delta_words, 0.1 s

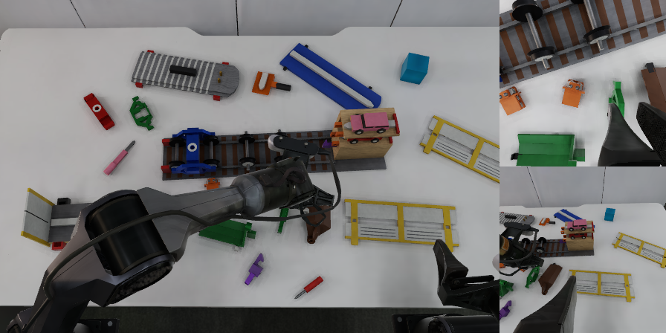R 311 556 107, -4 55 84, 100 2 4, 99. L 71 771 260, 6 97 25, 97 0 -23, 24. Camera 845, -1 92 38, 100 1 0

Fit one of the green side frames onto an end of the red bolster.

R right 0 L right 3 down 5 cw 1 tipright 1 close 1
